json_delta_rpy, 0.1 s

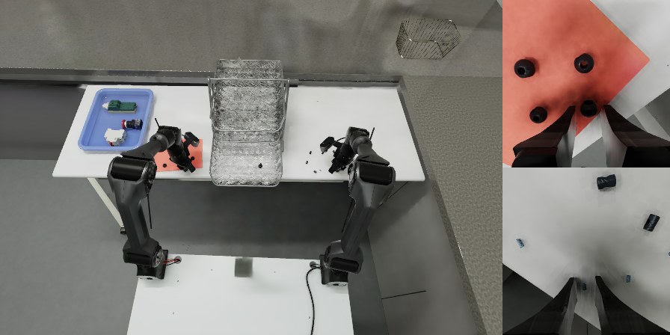R 376 -360 14, 1 0 -100, 72 -70 0, 17. L 362 251 15, 0 0 -100, -66 -75 0, 27. Camera -161 -27 978, 48 1 -88, 3 -100 0

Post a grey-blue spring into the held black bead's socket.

{"right": {"position": {"x": -0.2, "y": -0.4, "z": 0.2}, "grip": 0.16}, "left": {"grip": 0.28}}
